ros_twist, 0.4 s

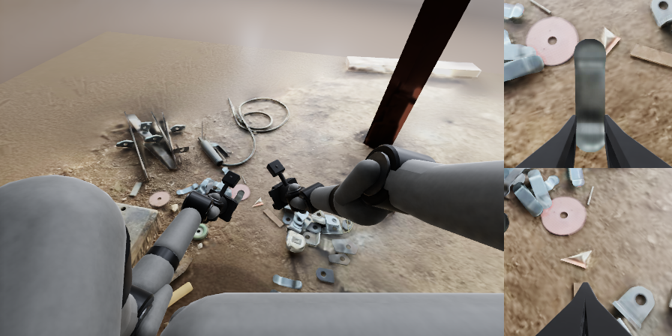R 600 -19 118, 58 41 -71, 58 -81 1, 0. L 558 123 99, 51 -35 -79, -55 -83 1, 23. Base. Camera 65 59 793, 70 -1 -72, 0 -100 1

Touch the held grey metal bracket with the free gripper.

right_twist: {linear: {x: 0.081, y: -0.096, z: 0.020}, angular: {x: -0.01, y: -0.01, z: -0.14}}
right_gripper: {position: 0.000}
left_twist: {linear: {x: 0.039, y: 0.110, z: -0.066}, angular: {x: 0.06, y: 0.21, z: 0.70}}
left_gripper: {position: 0.000}
cmd_vel: {linear: {x: 0.000, y: 0.000}, angular: {z: 0.000}}
